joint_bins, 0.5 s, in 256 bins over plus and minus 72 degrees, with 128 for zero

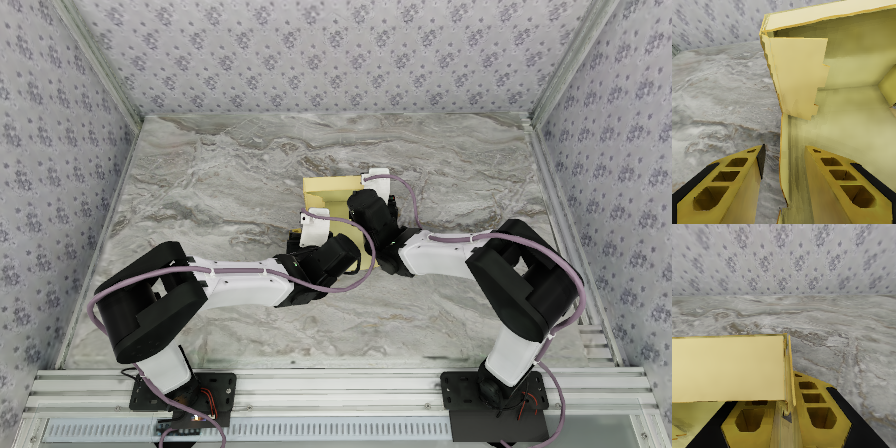R joints 42 102 49 23 36 20, 402 -74 110, 91 3 -41, 3 -100 -1, 5. L joints -58 100 49 -1 -51 -36, 314 62 82, 86 11 -50, 4 -99 -14, 35. Camera -112 -3 855, 50 1 -86, 0 -100 -1

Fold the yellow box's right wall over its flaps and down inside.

128 128 128 128 128 128 0 129 124 129 124 131 130 97
